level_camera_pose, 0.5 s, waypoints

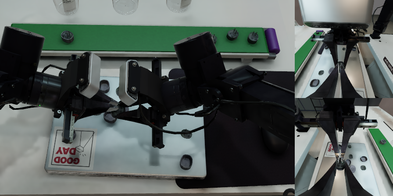R -17 607 309, -84 54 1, 0 -1 100, 23. L -36 587 309, 91 42 2, 3 -1 -100, 7. Camera 724, 4 87 49, 100 -5 0
R496652327416554501500499600023 L491647327591542502503499400007

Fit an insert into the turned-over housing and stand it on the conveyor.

R496652327416554501500499600000 L492647327589545503503500400000
